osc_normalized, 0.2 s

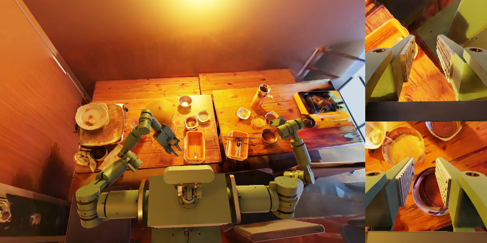R 506 -609 174, 47 -8 -88, -29 -95 -7, 27. L 307 40 249, -24 -41 -88, -79 61 -7, 28. Camera -119 22 1366, 49 -1 -87, -4 -100 -1

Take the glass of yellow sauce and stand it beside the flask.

done
